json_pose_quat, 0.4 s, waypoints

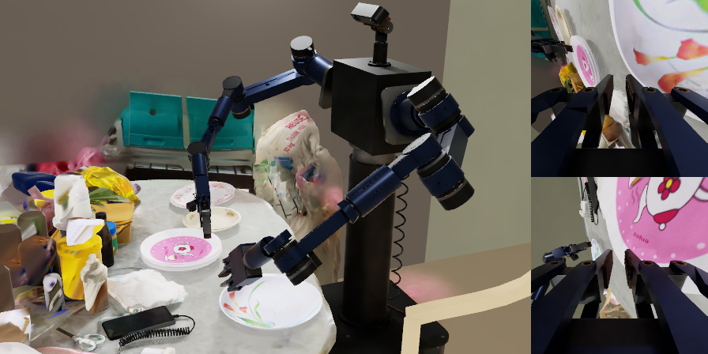R 533 70 78, 14 85 -50, -10 -49 -86, 16. L 563 357 77, 14 -75 -64, 3 65 -76, 17. Camera 935 1678 851, -32 -88 -34, -94 34 0
{"right": {"position": [0.533, 0.070, 0.078], "rotation": [0.497, -0.863, 0.081, -0.035], "gripper": 0.016}, "left": {"position": [0.563, 0.357, 0.077], "rotation": [0.071, -0.015, 0.906, -0.416], "gripper": 0.017}}

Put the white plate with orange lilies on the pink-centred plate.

{"right": {"position": [0.464, 0.207, 0.078], "rotation": [0.491, -0.867, 0.080, -0.038], "gripper": 0.021}, "left": {"position": [0.500, 0.507, 0.073], "rotation": [0.074, -0.014, 0.905, -0.418], "gripper": 0.018}}
